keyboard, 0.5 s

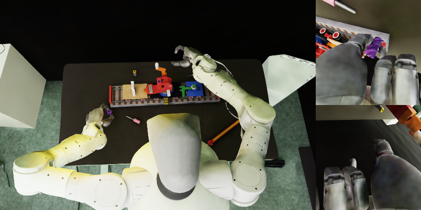R 79 1127 643, -69 70 17, -28 -5 -96, 53, tips -37 -65 203, -34 -125 203, -15 -76 99, 4 -80 92, 22 -87 79. L -276 1232 372, 38 87 32, -63 -1 78, 24, tips -33 88 193, -32 120 193, -12 79 97, 5 80 91, 24 86 80. Camera 1301, -1 95 32, 100 1 0

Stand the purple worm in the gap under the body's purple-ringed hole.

R> a13 f7 s9 q3 l2 z2 L> d8 r24 w5 e2 x13
